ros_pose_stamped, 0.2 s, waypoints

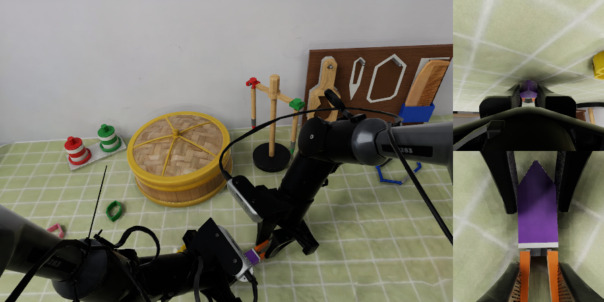R 308 -18 16, -24 38 -89, 86 51 -1, 22. L 280 29 16, 40 -66 -63, 85 52 0, 22. Camera 18 20 539, 71 4 -70, -1 -100 -7
right_pose: {position: {x: 0.3083, y: -0.0184, z: 0.0157}, orientation: {x: -0.481, y: -0.845, z: -0.111, w: 0.204}}
right_gripper: {position: 0.0216}
left_pose: {position: {x: 0.2795, y: 0.0288, z: 0.0158}, orientation: {x: 0.441, y: 0.788, z: -0.210, w: 0.374}}
left_gripper: {position: 0.0222}

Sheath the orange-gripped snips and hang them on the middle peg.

right_pose: {position: {x: 0.3077, y: -0.0167, z: 0.0155}, orientation: {x: -0.478, y: -0.847, z: -0.110, w: 0.205}}
right_gripper: {position: 0.0102}
left_pose: {position: {x: 0.2842, y: 0.0200, z: 0.0167}, orientation: {x: 0.440, y: 0.786, z: -0.214, w: 0.377}}
left_gripper: {position: 0.0114}
